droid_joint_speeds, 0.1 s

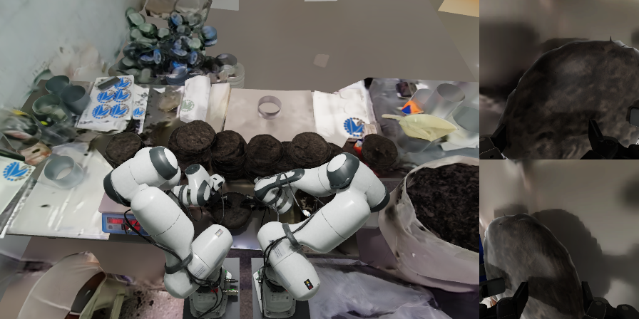R joints -60 50 44 -153 -2 175 -14, 347 -26 85, -4 59 -81, -14 -80 -58, 65. L joints 49 38 -33 -151 26 168 -4, 345 101 81, -13 -32 -94, -3 -95 32, 90. Camera -189 16 1408, 53 -1 -85, -1 -100 0

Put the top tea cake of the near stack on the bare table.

[0.12, 0.15, -0.15, 0.12, 0.00, 0.06, -0.09, 0.28, -0.19, 0.16, 0.18, 0.10, 0.02, 0.11, -0.01, 0.00]
